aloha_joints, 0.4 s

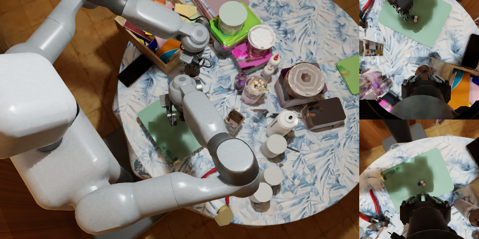R joints 37 66 -94 103 9 -12 -59, 381 -33 105, 0 0 -100, 42 91 0, 13. L joints -27 -65 81 -76 5 -13 68, 532 106 115, 0 0 -100, -42 91 0, 20. Camera 150 -333 1393, 16 22 -96, 81 -59 0
[-0.475, -1.131, 1.416, -1.333, 0.089, -0.235, 1.179, 0.22, 0.649, 1.158, -1.649, 1.805, 0.155, -0.213, -1.033, 0.15]

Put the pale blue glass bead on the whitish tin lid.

[-0.504, -1.120, 1.403, -1.357, 0.070, -0.234, 1.206, 0.22, 0.664, 1.158, -1.638, 1.798, 0.167, -0.203, -1.047, 0.08]
